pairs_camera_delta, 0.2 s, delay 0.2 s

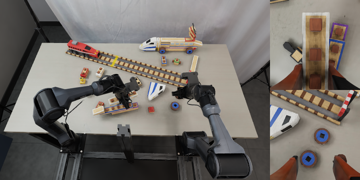R 253 10 836, -2 1 100, 100 -8 2, 51. L -60 38 887, 8 29 95, 39 87 -29, 31. Camera 903, -2 -50 -86

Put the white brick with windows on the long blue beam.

R: rotation rx=+0.0 ry=+0.0 rz=-0.1 grip=+1 | L: position x=-12 y=+25 z=-17 rotation rx=+1.4 ry=-0.6 rz=+9.0 grip=-13
